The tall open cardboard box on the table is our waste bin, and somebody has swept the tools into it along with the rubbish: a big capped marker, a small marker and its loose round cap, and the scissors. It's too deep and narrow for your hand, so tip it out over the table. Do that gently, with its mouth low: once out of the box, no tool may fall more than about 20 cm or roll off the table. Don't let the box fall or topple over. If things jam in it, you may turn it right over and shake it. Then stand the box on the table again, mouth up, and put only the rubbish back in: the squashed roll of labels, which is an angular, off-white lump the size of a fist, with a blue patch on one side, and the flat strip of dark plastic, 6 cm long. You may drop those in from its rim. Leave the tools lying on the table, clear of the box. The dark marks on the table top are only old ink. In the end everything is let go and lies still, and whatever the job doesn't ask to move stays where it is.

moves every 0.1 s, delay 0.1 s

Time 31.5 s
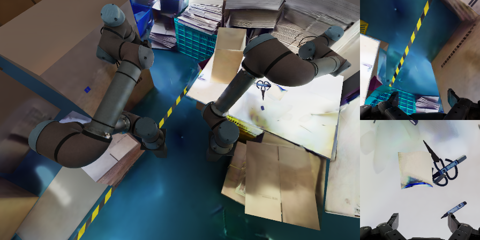C565 R685714434498599516432487572088 L438653426505589546400501507087

R474574437525490538500
R476566445523492534500
R480555454520494529500
R486537469514496520500
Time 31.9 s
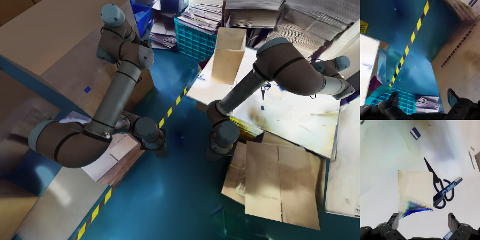C565 R679730419468589533436454561088 L438653426505589546400501507087

R492523481509498512500
R496513489505499507500
R498506495502500503500
R499503497
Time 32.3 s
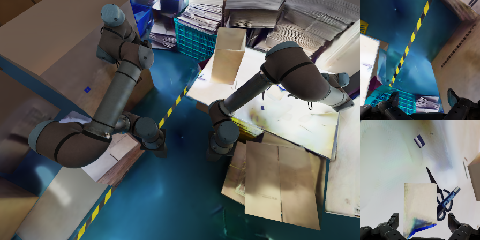C565 R677736415458582539440443556088 L438653426505589546400501507087

R499502499
hold
hold
hold
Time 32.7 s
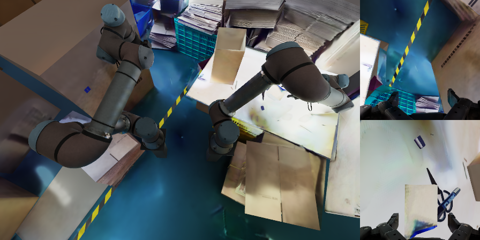C565 R677736415458582539440443556088 L438653426505589546400501507087

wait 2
R497509504
R492518508
R488527512500499500493
R485534516500499500493
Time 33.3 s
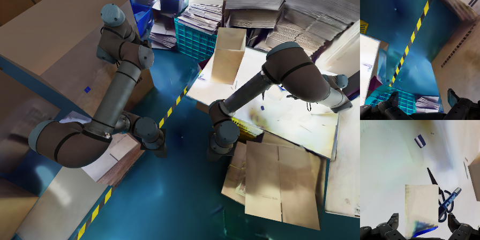C565 R676739416458582539440443556088 L438653426505589546400501507087

R484533516500499500490
R484530516
R485524514500500500488
R486519513500500500489
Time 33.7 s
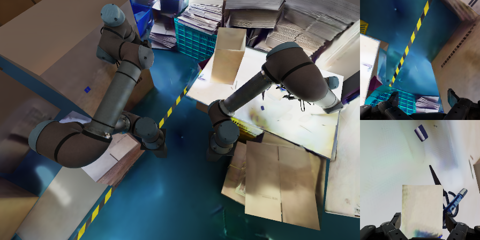C565 R673747419458582539440443556079 L438653426505589546400501507087

R491512508501500500482
R495508504501500500482
R498504502500500500460
R499503501500500500460
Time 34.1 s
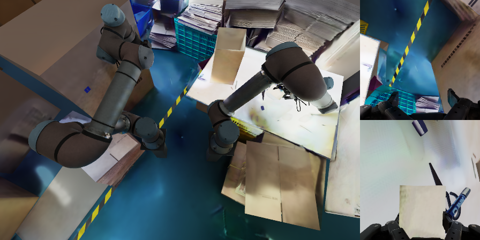C565 R671749421458582539440443556068 L438653426505589546400501507087

R499500499500499500460
R498497497500499500460
R498497498500499500460
R498497498
